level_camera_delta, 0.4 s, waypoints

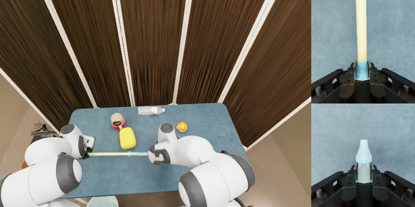R 62 1060 436, 0 100 0, 1 0 -100, 23. L -449 1059 430, 0 100 0, 1 0 -100, 20. Camera 1160, 0 77 63, 100 0 0

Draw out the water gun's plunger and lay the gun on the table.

R517498505500502500477 L500499499500500500480
